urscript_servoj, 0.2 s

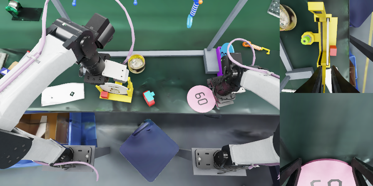R joints -1 98 50 -40 3 74, 272 -324 14, 3 -6 -100, -97 -26 -1, 75. L joints -30 99 92 -79 4 68, 278 140 183, 1 -9 -100, -99 12 -2, 13. Camera 55 3 715, 30 2 -95, 2 -100 -2
servoj([-0.0170, 1.7080, 0.8686, -0.7035, 0.0596, 1.2934]) # right
rq_move(41) # right
servoj([-0.5156, 1.7349, 1.5975, -1.3854, 0.0741, 1.1797]) # left
rq_move(218) # left

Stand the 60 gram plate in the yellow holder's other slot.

servoj([0.0506, 1.6836, 0.8424, -0.7262, -0.0016, 1.3966]) # right
rq_move(40) # right
rq_move(219) # left
